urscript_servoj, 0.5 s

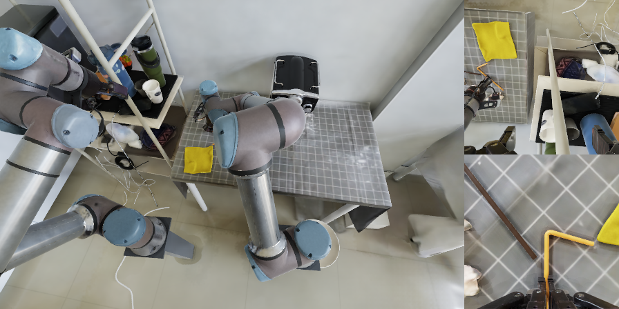R joints 114 -54 93 -128 -90 -15, 546 79 13, 0 0 -100, -63 78 0, 4. L joints 72 -127 112 -103 -81 -15, 377 361 434, 49 -1 -87, 1 100 0, 88. Camera -107 -86 930, 49 6 -87, 7 -100 -4
servoj([1.9876, -0.9482, 1.6165, -2.2323, -1.5700, -0.2538]) # right
rq_move(243) # right
servoj([1.2497, -2.2081, 1.9554, -1.8039, -1.4213, -0.2626]) # left
rq_move(0) # left

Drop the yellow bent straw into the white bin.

servoj([1.9847, -1.0200, 1.5807, -2.1255, -1.5699, -0.2571]) # right
rq_move(255) # right
